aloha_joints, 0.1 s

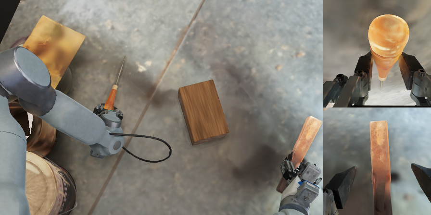R joints -84 66 23 88 33 -11 15, 417 -363 85, 75 -16 -64, -20 -98 0, 76. L joints -2 -62 114 -82 53 23 46, 403 278 17, 45 24 -86, -6 97 25, 32. Camera 136 3 1329, 24 8 -97, 31 -95 0
[-0.027, -1.089, 1.994, -1.433, 0.932, 0.409, 0.808, 0.31, -1.469, 1.159, 0.396, 1.533, 0.572, -0.193, 0.269, 0.75]

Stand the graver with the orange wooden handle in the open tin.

[-0.073, -1.067, 2.000, -1.500, 0.941, 0.409, 0.837, 0.00, -1.469, 1.159, 0.396, 1.533, 0.572, -0.193, 0.269, 0.76]
